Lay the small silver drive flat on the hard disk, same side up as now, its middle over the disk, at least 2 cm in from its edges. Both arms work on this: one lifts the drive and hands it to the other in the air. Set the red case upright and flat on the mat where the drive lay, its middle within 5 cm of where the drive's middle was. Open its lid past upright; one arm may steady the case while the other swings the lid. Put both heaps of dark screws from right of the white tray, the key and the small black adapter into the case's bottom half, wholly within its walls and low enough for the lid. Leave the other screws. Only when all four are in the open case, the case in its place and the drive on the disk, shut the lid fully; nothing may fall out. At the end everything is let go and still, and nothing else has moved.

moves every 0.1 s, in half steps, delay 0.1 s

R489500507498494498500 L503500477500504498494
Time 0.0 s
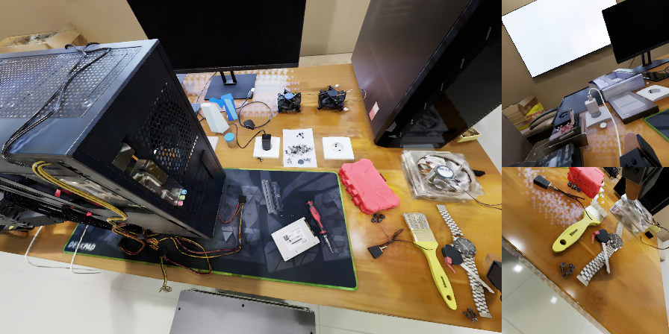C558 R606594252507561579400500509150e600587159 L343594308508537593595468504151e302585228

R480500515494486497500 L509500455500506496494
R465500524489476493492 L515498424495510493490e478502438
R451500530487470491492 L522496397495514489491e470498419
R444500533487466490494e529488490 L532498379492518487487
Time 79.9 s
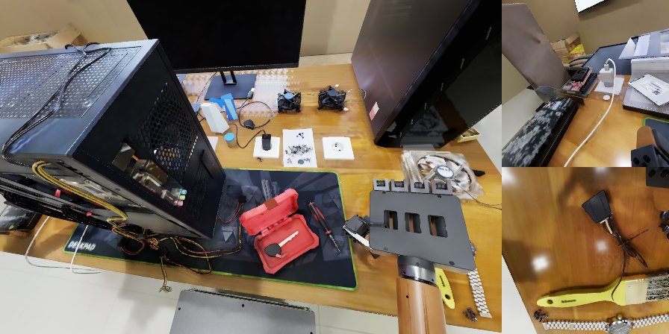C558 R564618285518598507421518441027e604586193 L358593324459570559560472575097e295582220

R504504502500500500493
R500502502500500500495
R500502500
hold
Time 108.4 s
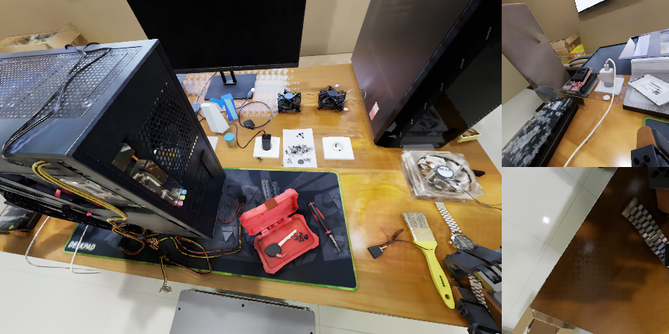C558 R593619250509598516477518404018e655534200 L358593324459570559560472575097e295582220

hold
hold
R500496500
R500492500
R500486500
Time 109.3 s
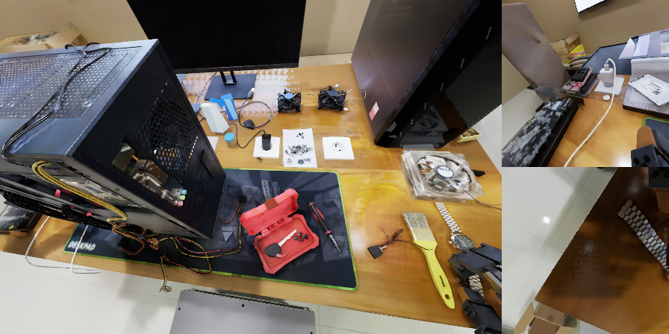C558 R593616250510598516477518404018e656531200 L358593324459570559560472575097e295582220

hold
R494478503
R491456505502500500500
R454466524513496505500
R416482542519494508500
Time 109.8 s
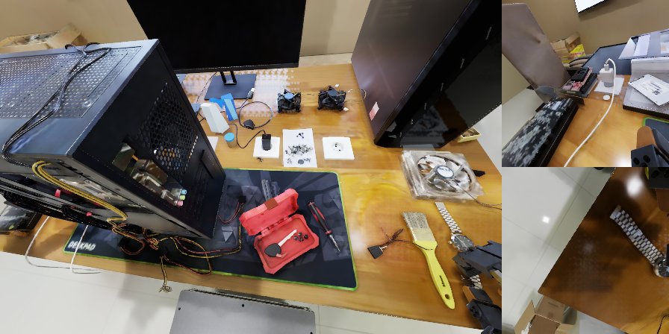C558 R589610253509597521478522405018e655532200 L358593324459570559560472575097e295582220

R396490543517494508500
R392492539515494508500e463584508
R389494535511496507500e458582503
R389496531509498505500
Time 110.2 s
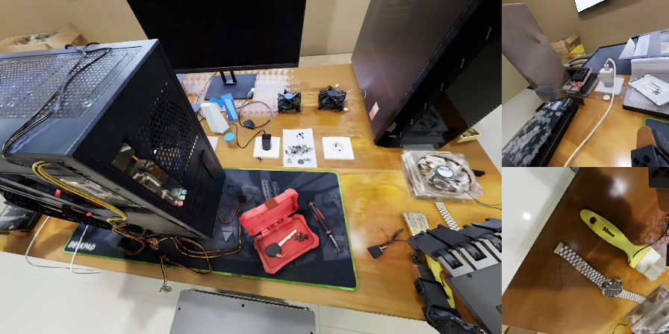C558 R566608262504595532480532407018e647548205 L358593324459570559560472575097e295582220

R388494525505498505500
R386494524
R386492520498498502500
R385490518494498499500e429562511
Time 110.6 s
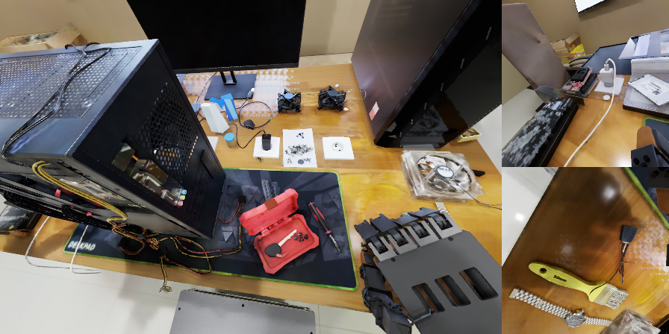C558 R542608267503594533481533408018e633563209 L358593324459570559560472575097e295582220

R385490516488496497500e424558507
R387490512484496498500
R398496508483496496500
R406502503481496494500
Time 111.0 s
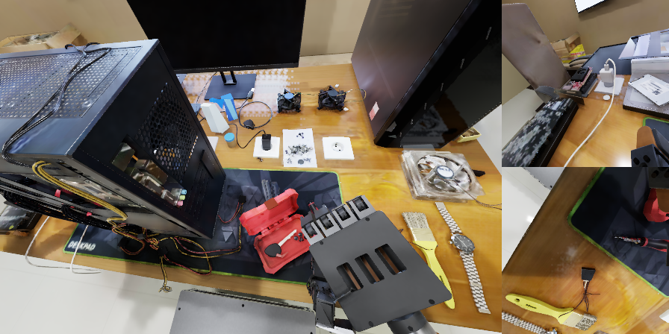C558 R519607270507597523485523404018e618573213 L358593324459570559560472575097e295582220

R442514501489496495500
R474524499496498500500e482514486
R494524499e496512480
R500516498
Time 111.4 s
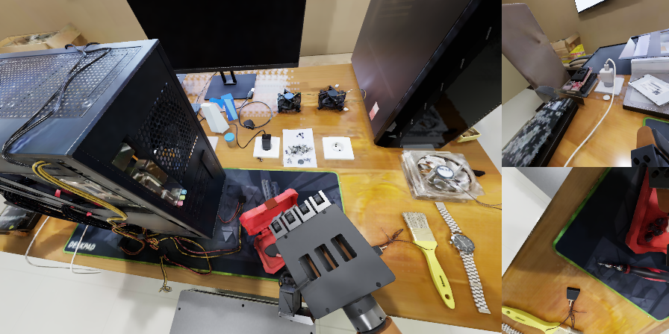C558 R511611270508598517486518403018e610577214 L358593324459570559560472575097e295582220

R500508500
R500504500
R500502500500500500520
R500502500500500500520
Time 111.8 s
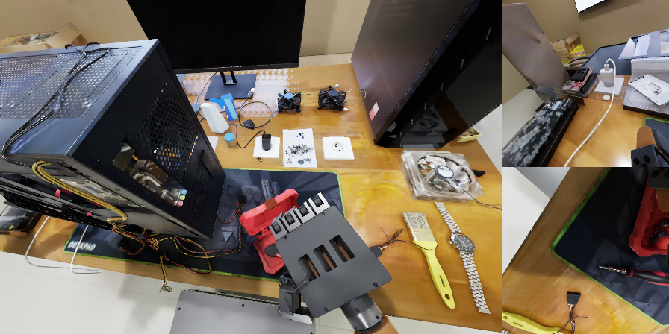C558 R511612270508598517486518403032e610577213 L358593324459570559560472575097e295582220

R500500500500500500505
hold
hold
hold
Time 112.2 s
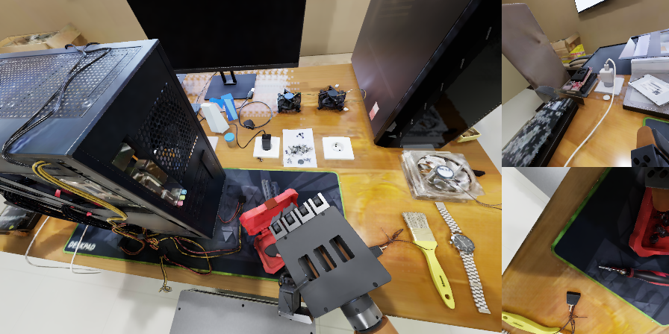C558 R511612270508598517486518403037e611576213 L358593324459570559560472575097e295582220

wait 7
R504478502
R510458503500500502500
R554462518505500509500
R596472531512500513500
R620482542511502509500e615440468
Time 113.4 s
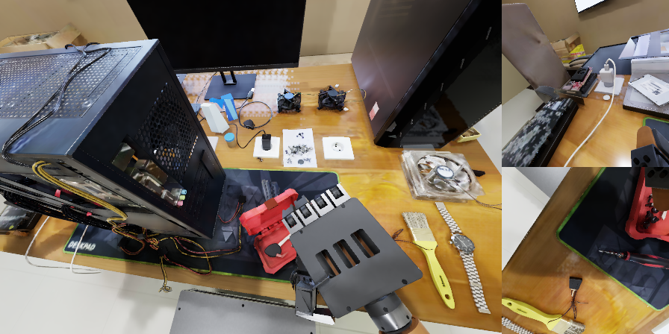C558 R522604273501598521485521403037e622570212 L358593324459570559560472575097e295582220

R625488548509502507500e607430465
R625488550509502507500
R625486553509502505500
R621486552507502505500
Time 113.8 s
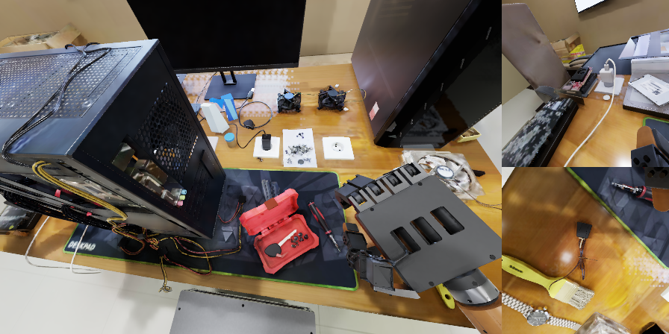C558 R548601284494596527483525405037e642554207 L358593324459570559560472575097e295582220

R621484552505500505500
R623482552504500503500
R623482552504502502500
R623482548502502502500
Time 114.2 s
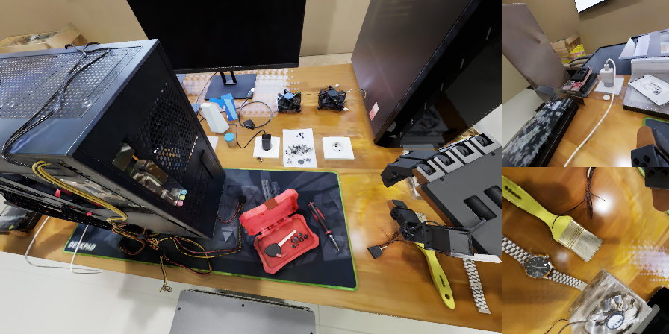C558 R573597295488595529481526405037e653537204 L358593324459570559560472575097e295582220

R623480548500500502500
R622482546500500502495
R626482543500502502495
R628490539498502500500
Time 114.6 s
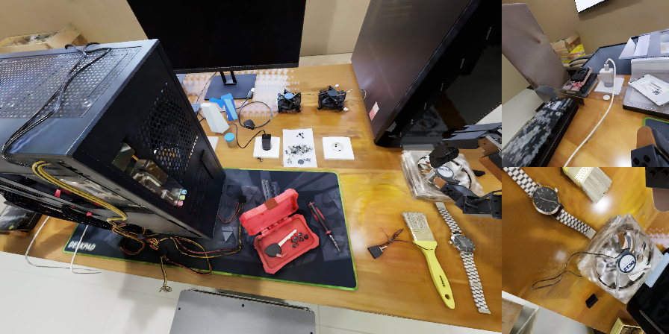C558 R599593304484595528480525405032e656527202 L358593324459570559560472575097e295582220

R625496535496500500500
R625512531494500499500
R622528526492502497500
R605550516490502497500e486544516
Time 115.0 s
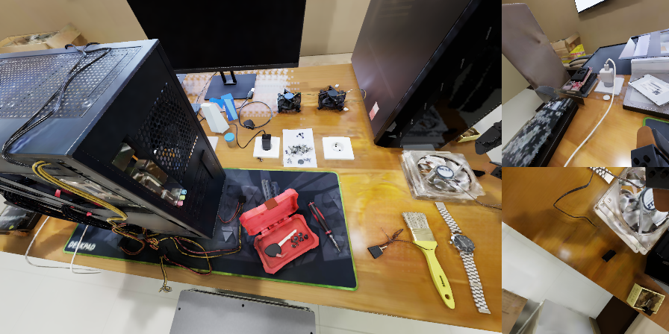C558 R626596310483596523480519404032e655527204 L358593324459570559560472575097e295582220

R592566511489502493500e479560523
R553558506493502495500
R523544503
R508524499
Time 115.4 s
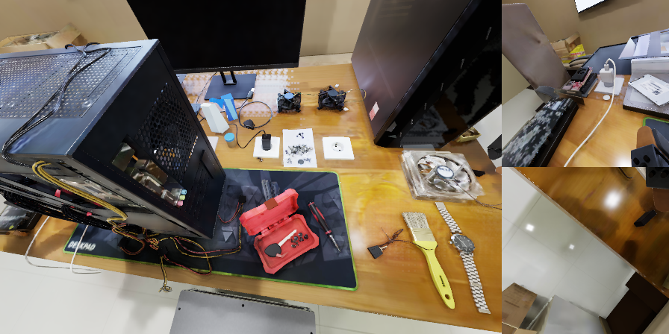C558 R639607312486597518480515403032e652535207 L358593324459570559560472575097e295582220

R502508498
hold
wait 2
R494518503500504496500
R489534505501508492500
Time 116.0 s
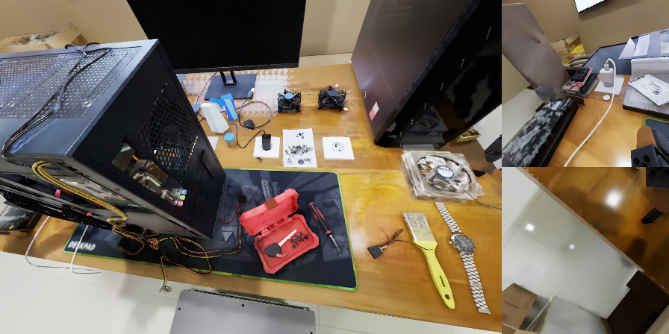C558 R639610312488598518478516404032e651538208 L358593324459570559560472575097e295582220

R488536503501508494500
R490534501500506496500
R492528499
R494520499
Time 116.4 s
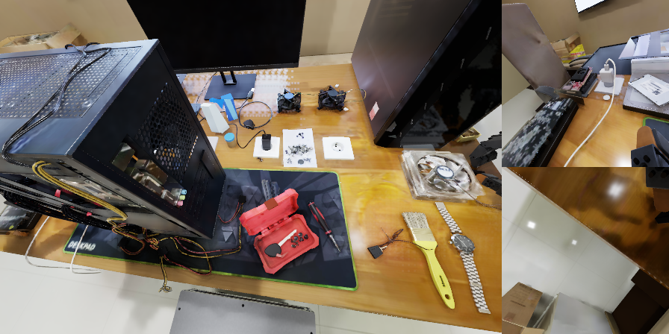C558 R637617313493598519475517405032e650541208 L358593324459570559560472575097e295582220

R498512500500500500489
R500506502500500500489
R501504506500500500493
R501502510500500500493
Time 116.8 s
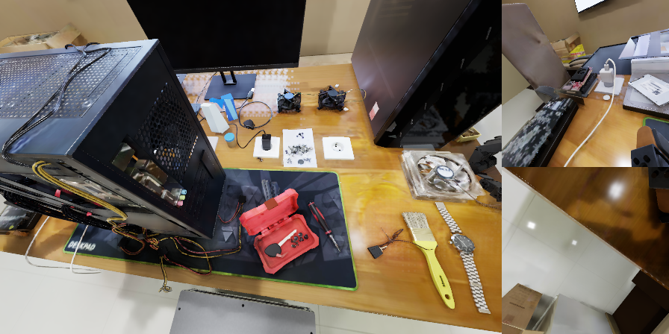C558 R637619313493598519475517405017e648543209 L358593324459570559560472575097e295582220

R501502508500500500492
R501504506502500500495
hold
hold
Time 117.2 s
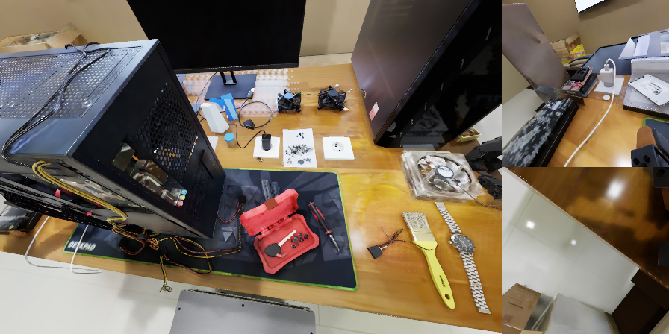C558 R637619314493598520475518405006e648544209 L358593324459570559560472575097e295582220

R502484500
R504468500
R506464501
R506464501
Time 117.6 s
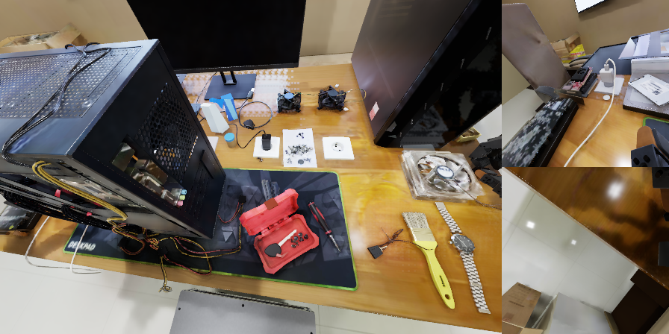C558 R638614314493598520475517405007e650541209 L358593324459570559560472575097e295582220

R504480500
R502494500
hold
hold
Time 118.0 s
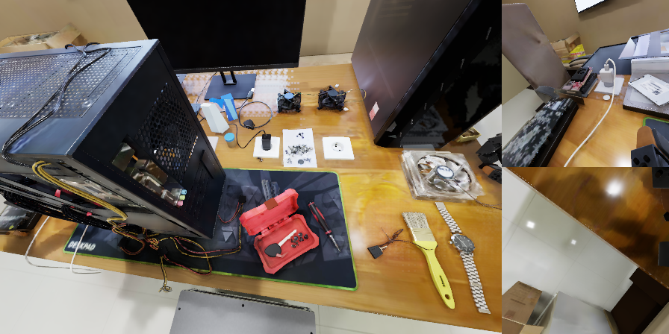C558 R638612314493598520475517405007e652536207 L358593324459570559560472575097e295582220

R492478499
R484458498502500502500
R451442494507500505500
R418434488509500505500
R399444480509500505500
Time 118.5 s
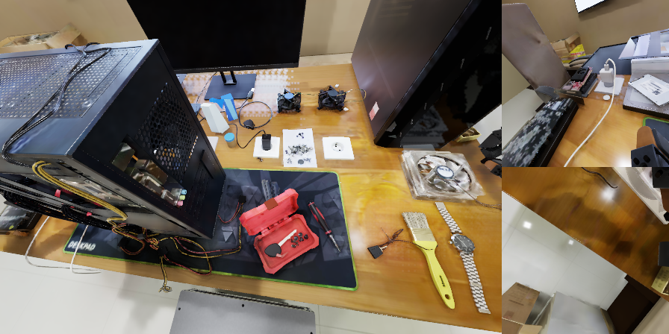C558 R628600313491597524474521406007e655530204 L358593324459570559560472575097e295582220

R388460475509500505500
R384476472507502505500
R386486471504502503500
R383494468504502503500
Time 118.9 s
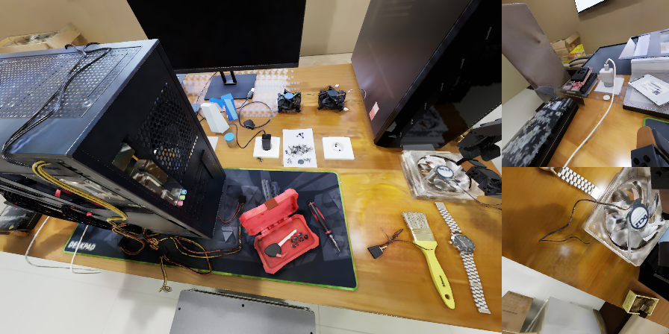C558 R604594308491595530472527408007e656530201 L358593324459570559560472575097e295582220

R383498466504504503500
R381502462500504502500
R380502460500506502500
R380504460500506502500e462592499
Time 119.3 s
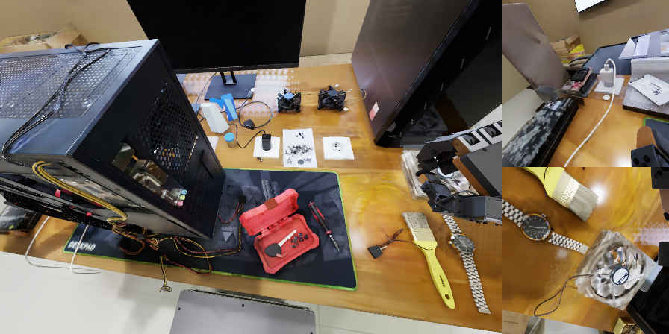C558 R579594300493594534468530410007e651542201 L358593324459570559560472575097e295582220

R382508460500504502500
R382510460500506502500
R382512460498506502500
R382516460498506502500
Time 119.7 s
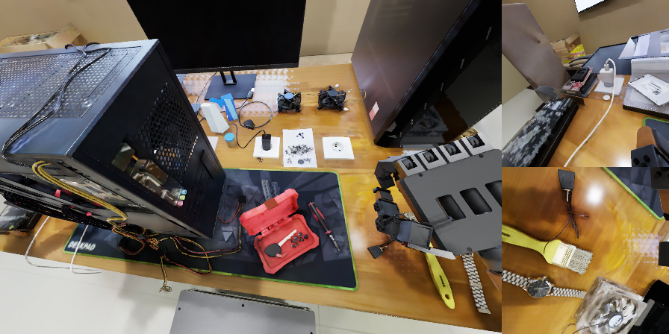C558 R554596292496594534464530412007e637562202 L358593324459570559560472575097e295582220

R383522462500506498500
R379528464500508498500
R383532468502508498500
R396536470502506498500
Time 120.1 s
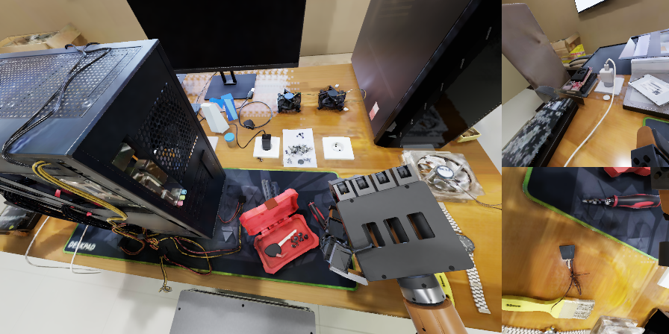C558 R529602284501594535459533415007e615579202 L358593324459570559560472575097e295582220

R406538475502506496500e389538485
R442538487e426524485
R473536493500502500500
R492528497
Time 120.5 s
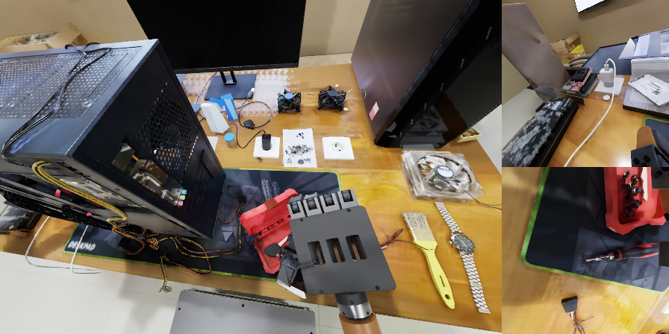C558 R516611281504593536457534416007e598586201 L358593324459570559560472575097e295582220

R498520498
R500510498500500500511
R498502498500500500511
R498500498500500500509
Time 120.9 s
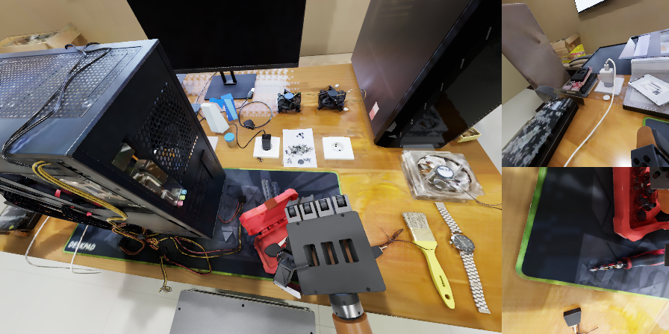C558 R516613281504593536457534416018e596586200 L358593324459570559560472575097e295582220

R498500496500500500506
hold
hold
hold
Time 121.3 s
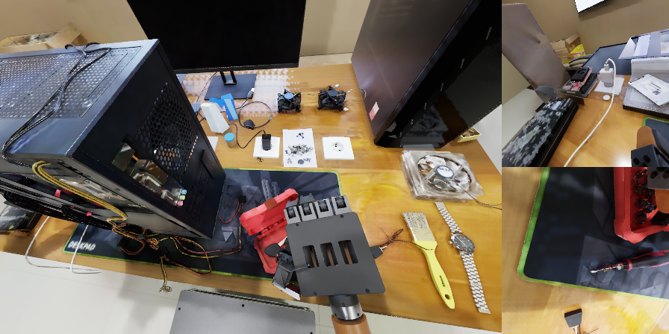C558 R516613280504593536457534416024e596586200 L358593324459570559560472575097e295582220

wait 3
R502476496
R505452489
R500424484492492501510
R495404478486484502510
R474402487479478507520
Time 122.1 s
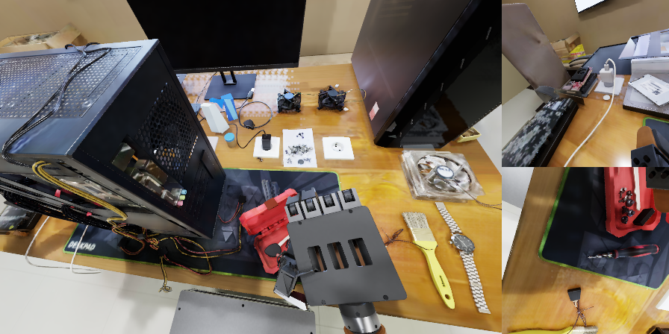C558 R516597277503595531463530412035e599585201 L358593324459570559560472575097e295582220

R451414498475474507517
R423448515473472507519
R405486532472474505513e444490553
R432516524484482504500e463496527
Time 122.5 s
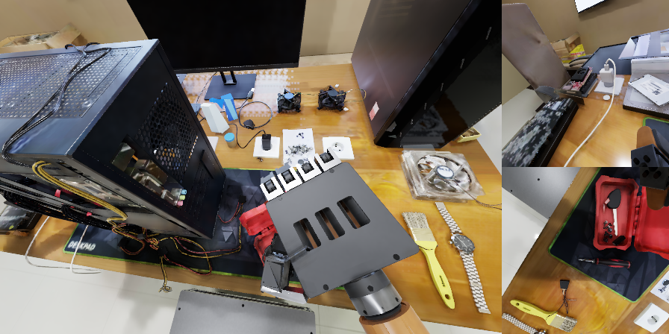C558 R500587279496599509481508402066e597584206 L358593324459570559560472575097e295582220

R463540512493492505500
R497548488
R518538466
R527520453
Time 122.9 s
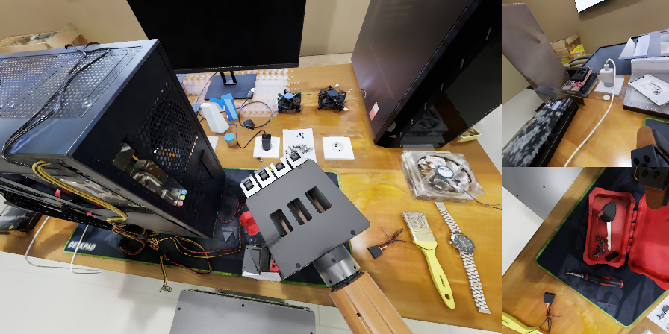C558 R497596277493600506485505401066e596584206 L358593324459570559560472575097e295582220

R530500446
R530500444
R529506442
R528516444
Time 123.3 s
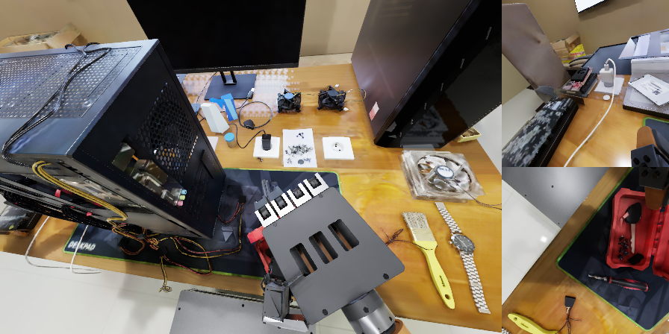C558 R504596265494600506485505401066e603586196 L358593324459570559560472575097e295582220

R528528446e533502440
R525538455e533500442
R523546459
R517538472
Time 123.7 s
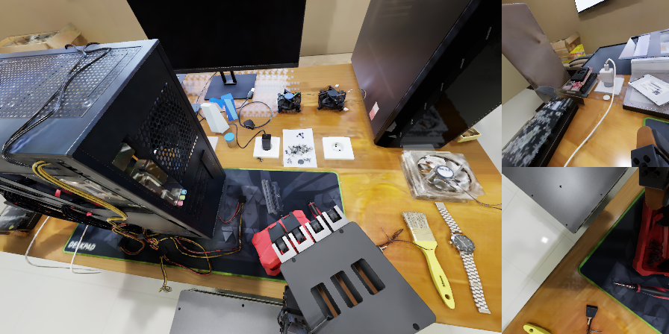C558 R509603255493600506485505401066e609585187 L358593324459570559560472575097e295582220

R510528485
R507522491
R505522493
R503512496e502500484
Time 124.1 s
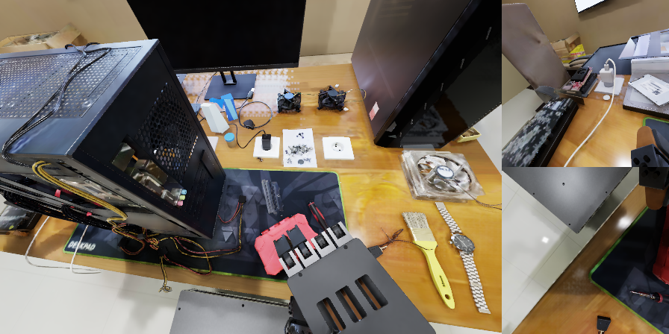C558 R511608252493600506485505401066e612585184 L358593324459570559560472575097e295582220

Re498502486
hold
hold
hold
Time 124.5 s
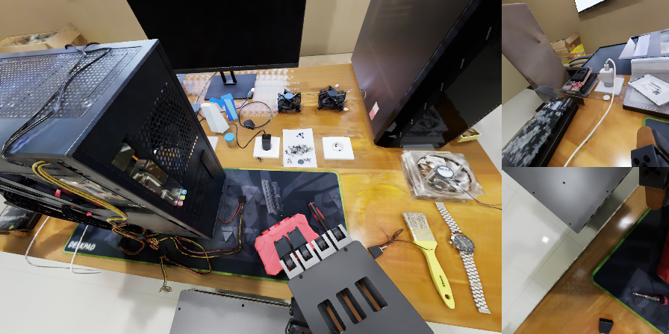C558 R511609252494600506485505401066e613585183 L358593324459570559560472575097e295582220

R501480508
R504458516
R519450538
R533452558
R545458569500500500510e525490521
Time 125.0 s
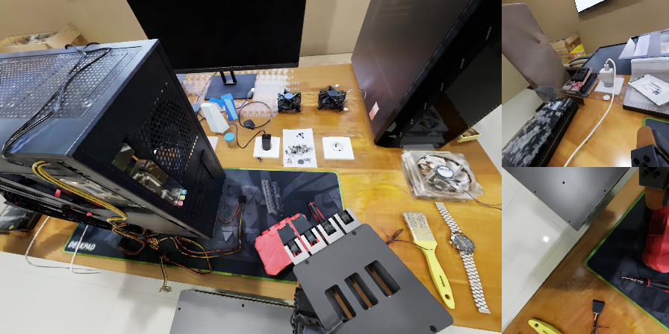C558 R515599260494600506485505401066e614584186 L358593324459570559560472575097e295582220

R549464575500500500510e529486523
R551466576500502500508
R552464578502500500505
R551464576502500500507
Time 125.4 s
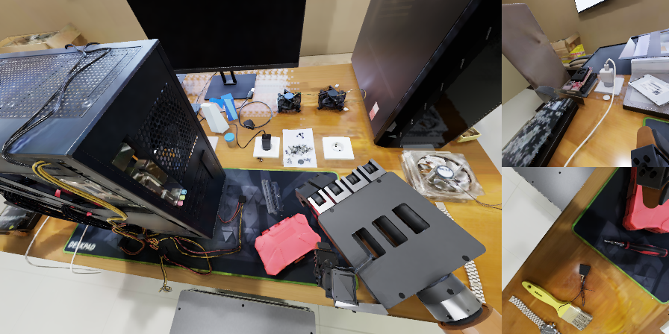C558 R525592276494600505485504401082e621580193 L358593324459570559560472575097e295582220

R553466576502502500506
R539472558
R529480543
R515490520
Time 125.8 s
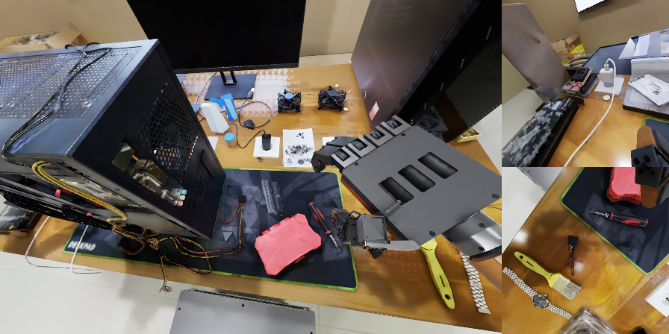C558 R534586289494600506485505401088e627575199 L358593324459570559560472575097e295582220

R505498505
hold
hold
hold
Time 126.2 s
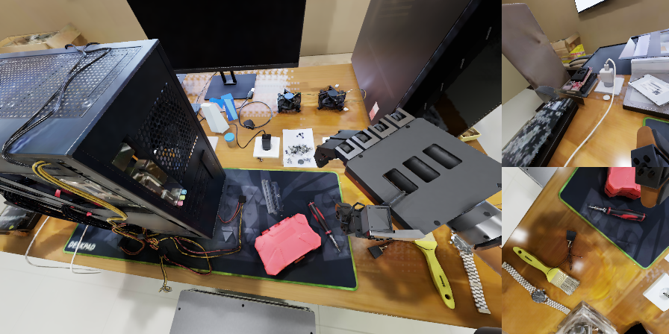C558 R535586289494600506484505401088e628574200 L358593324459570559560472575097e295582220

hold
hold
hold
hold
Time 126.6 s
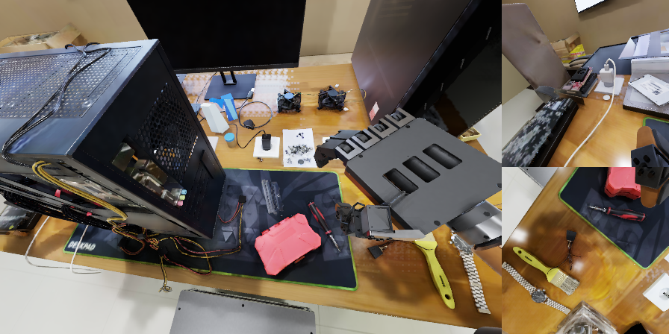C558 R535586289494600506484505401088e628574200 L358593324459570559560472575097e295582220

hold
hold
hold
hold
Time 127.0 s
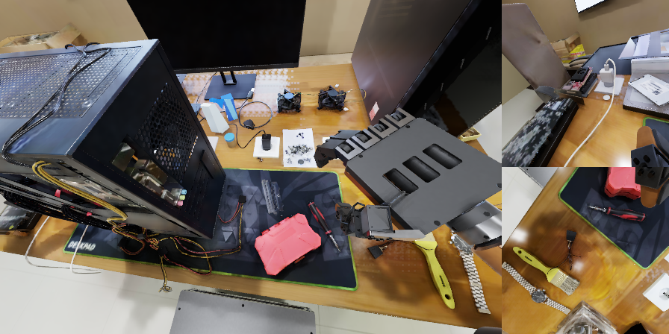C558 R535586289494600506484505401088e628574200 L358593324459570559560472575097e295582220

hold
hold
hold
hold
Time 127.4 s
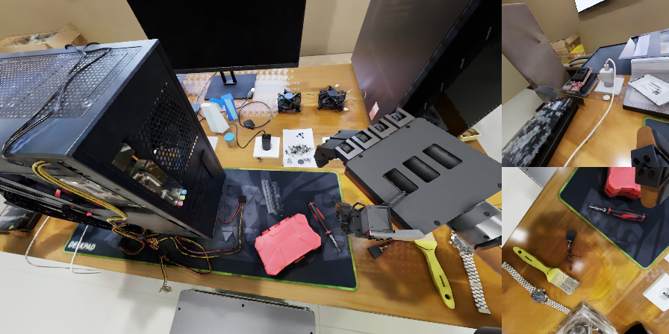C558 R535586289494600506484505401088e628574200 L358593324459570559560472575097e295582220

done
